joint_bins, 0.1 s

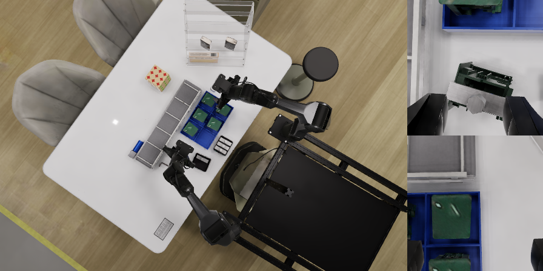R joints 12 93 -80 -8 49 18, 400 -219 189, 48 1 -88, 3 -100 1, 70. L joints -20 115 -95 -16 62 75, 407 107 120, 19 -32 -93, -98 -2 -19, 35. Camera 326 31 1187, 3 -4 -100, -83 -56 0

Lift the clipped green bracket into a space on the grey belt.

128 128 128 128 128 128 200 127 125 133 129 122 114 192
